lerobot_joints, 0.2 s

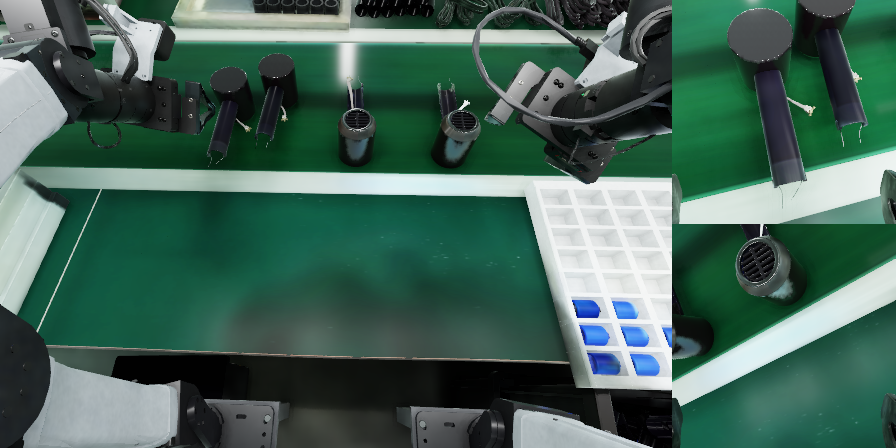R joints -8 83 79 -54 -10 24, 364 -225 230, 53 9 -84, -39 -85 -34, 98. L joints 16 95 77 -31 20 20, 445 266 196, 68 -17 -72, -21 -98 3, 97. Camera 55 5 571, 45 3 -89, 3 -100 -1
{"right_j1.pos": -8.0, "right_j2.pos": 83.0, "right_j3.pos": 78.5, "right_j4.pos": -53.7, "right_j5.pos": -9.6, "right_j6.pos": 24.0, "right_grip.pos": 99, "left_j1.pos": 15.6, "left_j2.pos": 95.1, "left_j3.pos": 76.5, "left_j4.pos": -31.1, "left_j5.pos": 19.8, "left_j6.pos": 19.9, "left_grip.pos": 99}

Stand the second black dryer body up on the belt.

{"right_j1.pos": -13.5, "right_j2.pos": 77.0, "right_j3.pos": 73.8, "right_j4.pos": -52.2, "right_j5.pos": -13.3, "right_j6.pos": 10.2, "right_grip.pos": 100, "left_j1.pos": 13.2, "left_j2.pos": 103.9, "left_j3.pos": 84.5, "left_j4.pos": -29.5, "left_j5.pos": 16.5, "left_j6.pos": 18.2, "left_grip.pos": 100}
